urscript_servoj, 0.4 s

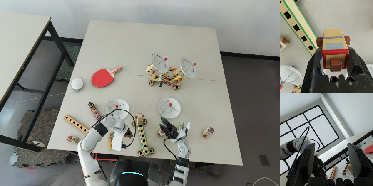R joints -24 -24 -13 14 66 32 60, 335 -121 229, 47 72 51, 83 -16 -54, 50. L joints -100 45 -98 24 4 -59 -52, 288 64 113, -1 -22 -98, 13 97 -22, 31. Camera 65 -12 1050, 47 2 -88, 6 -100 1
servoj([-0.4128, -0.4126, -0.2209, 0.2383, 1.1495, 0.5602, 1.0557]) # right
rq_move(102) # right
servoj([-1.7413, 0.7889, -1.7135, 0.4260, 0.0744, -1.0256, -0.9097]) # left
rq_move(160) # left

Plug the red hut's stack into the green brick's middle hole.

servoj([-0.5150, -0.4611, -0.1360, 0.2606, 1.0229, 0.4629, 1.2238]) # right
rq_move(98) # right
servoj([-1.7581, 0.9303, -1.5965, 0.4617, -0.0525, -1.1499, -0.7696]) # left
rq_move(255) # left
